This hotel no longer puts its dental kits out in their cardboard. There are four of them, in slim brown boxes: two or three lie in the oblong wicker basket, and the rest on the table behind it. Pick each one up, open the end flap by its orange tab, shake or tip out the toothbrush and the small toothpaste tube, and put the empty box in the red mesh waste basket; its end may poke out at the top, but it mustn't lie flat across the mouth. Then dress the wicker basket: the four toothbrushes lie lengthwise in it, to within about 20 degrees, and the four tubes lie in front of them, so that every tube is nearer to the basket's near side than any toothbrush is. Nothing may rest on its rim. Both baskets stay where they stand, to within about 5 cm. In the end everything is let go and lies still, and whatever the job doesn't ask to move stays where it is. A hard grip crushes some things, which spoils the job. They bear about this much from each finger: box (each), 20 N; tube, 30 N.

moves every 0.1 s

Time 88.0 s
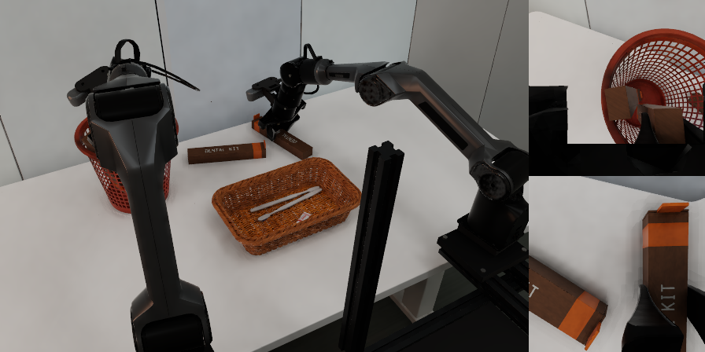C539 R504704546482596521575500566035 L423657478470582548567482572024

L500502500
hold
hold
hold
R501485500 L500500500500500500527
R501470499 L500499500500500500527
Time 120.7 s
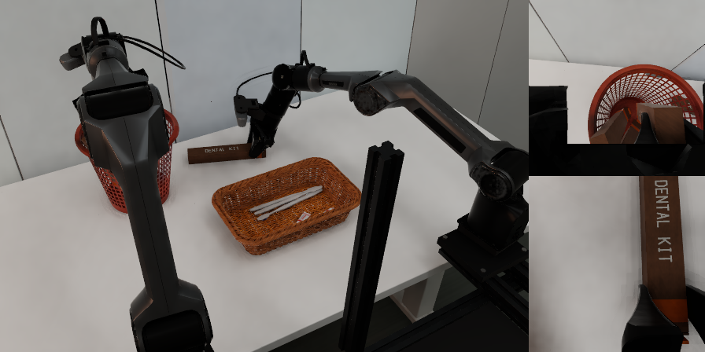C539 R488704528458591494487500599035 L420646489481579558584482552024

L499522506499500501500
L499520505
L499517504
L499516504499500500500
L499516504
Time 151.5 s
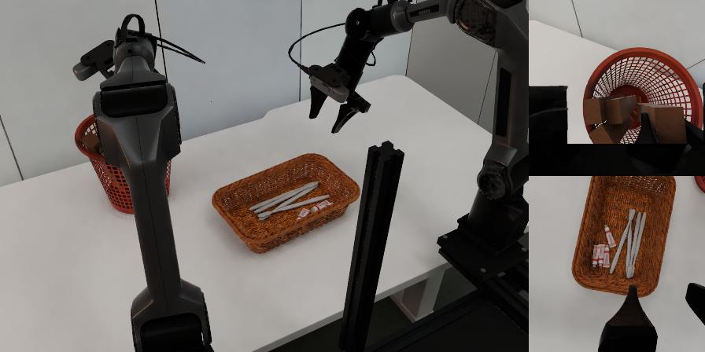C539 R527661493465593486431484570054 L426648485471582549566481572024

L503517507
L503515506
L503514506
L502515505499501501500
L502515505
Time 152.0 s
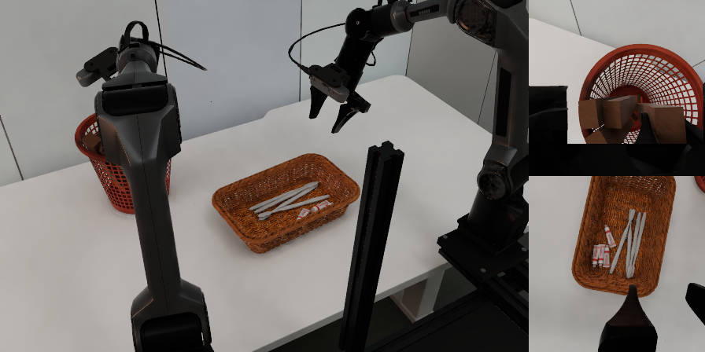C539 R527661493465593486431484570054 L426652486470582548567482572024

L502513504
L502510504
L503508503
L503508503
L503507503
L502507503
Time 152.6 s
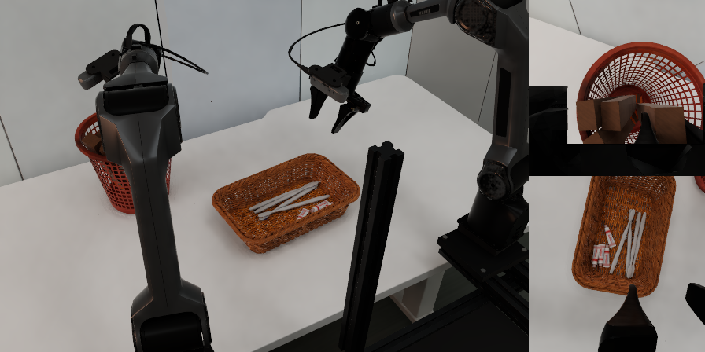C539 R527661493465593486431484570054 L426653487470582548567482572024

L502506502
L502504501
hold
hold
hold
hold
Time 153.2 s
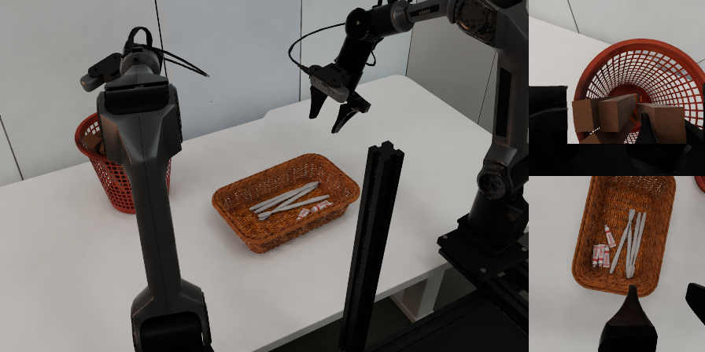C539 R527661493465593486431484570054 L427655487470583548567483572024

L500499500500500500527
L500499500500500500527
L500499500500500500516
hold
hold
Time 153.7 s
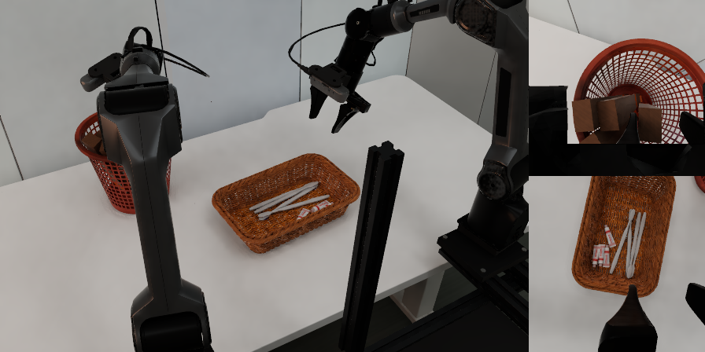C539 R527661493465593486431484570054 L427655487470583548567483572049

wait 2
L506483491
L512467481
L516453472
L518447468
L513464476
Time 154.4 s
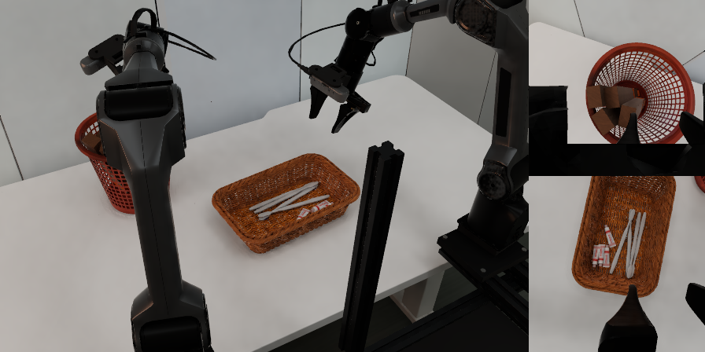C539 R527661493465593486431484570054 L431641480469582549567483572049

L508483485
L504496493
L503500495
L502499496
L502499497
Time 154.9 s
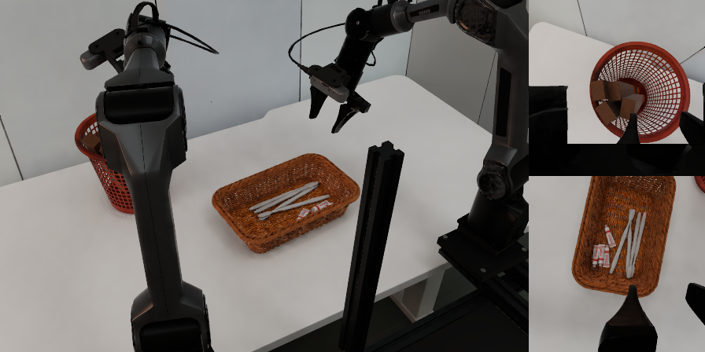C539 R527661493465593486431484570054 L432639478469582548567483572049

L502498497
L501498498
L501498499
hold
hold
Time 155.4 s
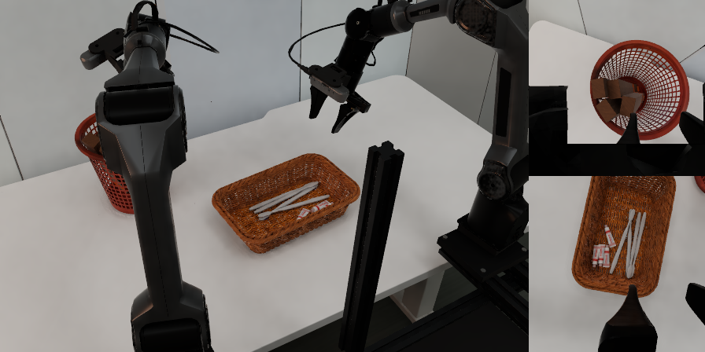C539 R527661493465593486431484570054 L433639478470583548567483572049

hold
hold
hold
hold
hold
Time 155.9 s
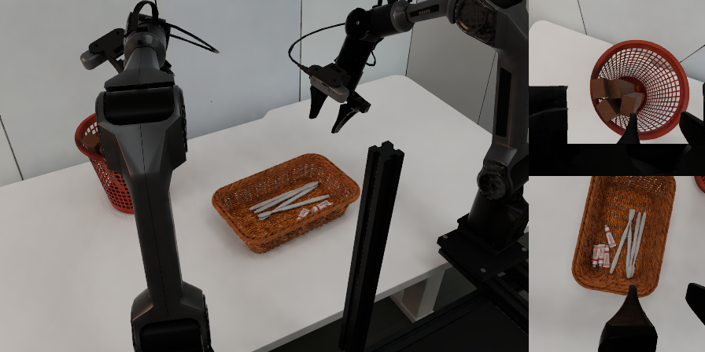C539 R527661493465593486431484570054 L433639478470583548567483572049

hold
hold
hold
hold
hold
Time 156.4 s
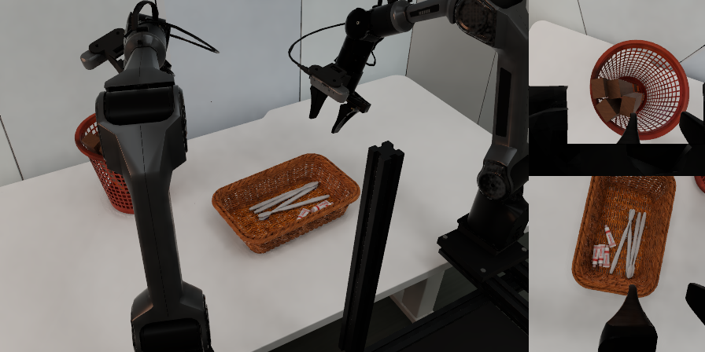C539 R527661493465593486431484570054 L433639478470583548567483572049

done
